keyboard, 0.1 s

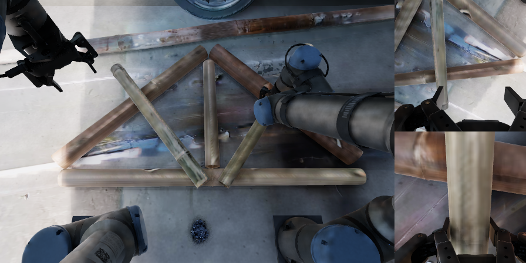R 307 754 416, 1 100 3, 82 1 -57, 55. L -303 435 322, 0 100 1, -79 1 -61, 87. Camera 848, 0 92 38, 100 0 0

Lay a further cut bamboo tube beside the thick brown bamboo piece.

R> r2 z32
